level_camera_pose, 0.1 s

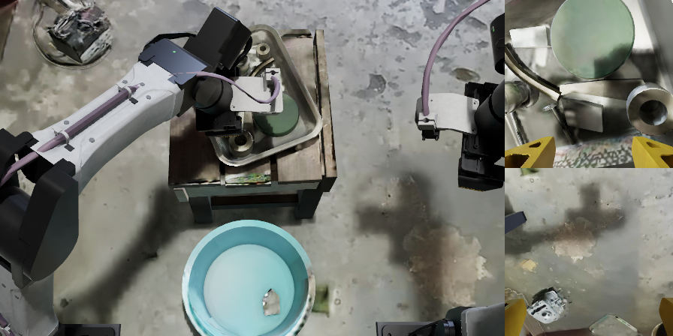R 323 708 271, 1 100 -1, 20 1 98, 91. L -32 782 368, 26 94 23, 4 23 -97, 48. Camera 1201, 0 95 32, 100 0 0
R581677318501600499520501598091 L492695342526594523504523403048

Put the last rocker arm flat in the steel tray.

L495691334528594522494524403048
